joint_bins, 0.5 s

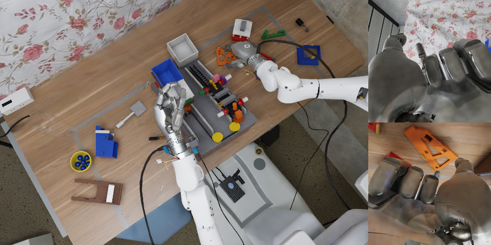R joints -22 -49 -62 -107 -4 -60 -5, 628 -207 50, 22 15 -96, -79 61 -8, 40, tips -65 -136 237, -61 -186 238, -29 -143 139, -8 -143 134, 11 -149 126. L joints 68 17 9 -120 -39 0 3, 536 98 382, 27 -83 49, 92 7 -39, 24, tips -63 150 219, -62 183 221, -33 153 124, -12 156 120, 8 161 112. Camera 275 271 1205, 20 -14 -97, -58 -81 0

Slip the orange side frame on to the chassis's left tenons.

128 128 128 128 128 128 129 113 128 128 128 128 128 128 128 128 128 128 128 128 128 128 128 128 128 128 128 128 128 128 70 128 128 128 128 128 128 128 128 128 128 128 128 128 128 128
